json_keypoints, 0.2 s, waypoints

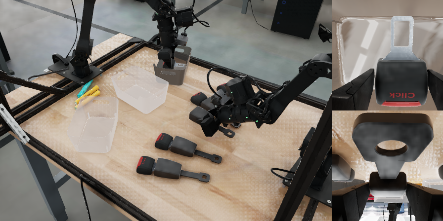R 24 -104 52, 6 82 -57, -100 7 -1, 50. L 237 179 61, 6 -14 -99, -92 -39 0, 50. Camera -647 -421 705, 62 44 -65, 58 -82 0
{"right": {"points": [16.6, -202.7, 120.6, 58.9, -106.8, 52.5, -11.0, -101.9, 52.1]}, "left": {"points": [229.9, 195.6, 179.4, 204.3, 165.5, 60.7, 269.3, 192.8, 60.7]}}

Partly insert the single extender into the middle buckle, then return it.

{"right": {"points": [15.6, -204.7, 107.8, 37.7, -106.6, 40.9, 9.0, -104.6, 40.4]}, "left": {"points": [229.9, 195.0, 168.4, 223.1, 173.4, 49.6, 250.4, 185.0, 49.7]}}
